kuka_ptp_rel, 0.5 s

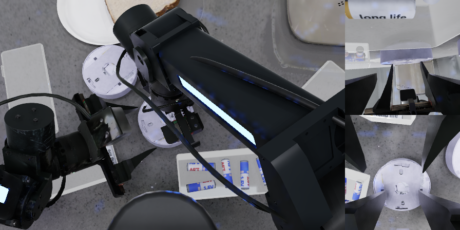R joints 34 137 104 -56 1 102, 374 0 51, -2 -1 -100, 93 38 -2, 54. L joints -13 123 33 54 44 33, 340 49 67, 40 -81 -43, 91 41 8, 72. Camera 158 -4 719, 30 0 -95, -2 -100 0

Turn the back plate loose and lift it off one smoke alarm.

R: PTP_REL {A1 -0.03, A2 0.47, A3 -0.38, A4 0.84, A5 0.00, A6 -0.02}
R: GRIP(43.0)
L: PTP_REL {A1 -1.83, A2 2.50, A3 1.80, A4 1.76, A5 -1.44, A6 -1.52}
L: GRIP(72.0)
